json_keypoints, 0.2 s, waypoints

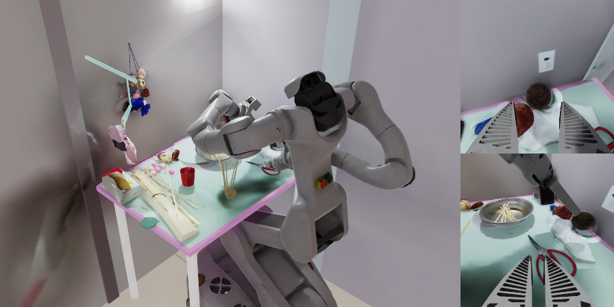R 319 -175 65, 78 -14 -61, -18 -98 0, 22. L 473 -304 99, -8 -72 -69, -99 13 -2, 86. Camera -841 1019 1248, 63 -53 -56, -65 -76 0
{"right": {"points": [224.8, -157.9, 137.4, 322.5, -154.2, 64.6, 315.0, -196.0, 64.8]}, "left": {"points": [483.0, -218.0, 182.4, 420.8, -297.1, 98.2, 525.7, -311.0, 100.3]}}

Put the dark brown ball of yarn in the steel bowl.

{"right": {"points": [224.7, -158.1, 137.3, 322.4, -154.6, 64.7, 315.0, -195.7, 64.8]}, "left": {"points": [477.6, -237.9, 168.9, 413.2, -316.6, 85.8, 519.2, -330.5, 85.6]}}
